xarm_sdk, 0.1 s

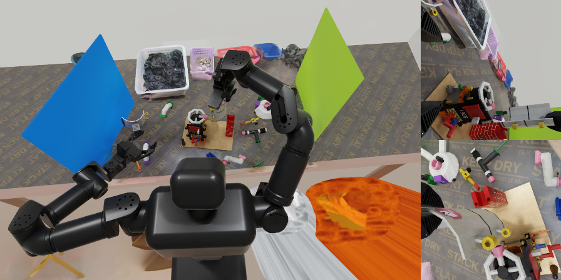R 540 -119 318, 24 -12 -96, 43 90 -1, 5. L 409 250 204, 78 -58 -23, -62 -75 -24, 77. Camera -167 -34 1178, 49 0 -87, -3 -100 -1
right.set_servo_cartesian([539.5, -118.9, 317.9, -179.5, 15.7, 154.5])
right.set_gripper_position(44)
left.set_servo_cartesian([408.8, 250.0, 203.8, -133.9, -70.3, -84.1])
left.set_gripper_position(693)

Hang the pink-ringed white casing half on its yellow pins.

right.set_servo_cartesian([539.2, -110.7, 284.4, -179.9, 15.3, 154.6])
right.set_gripper_position(0)
left.set_servo_cartesian([408.9, 250.2, 203.6, -133.9, -70.3, -84.2])
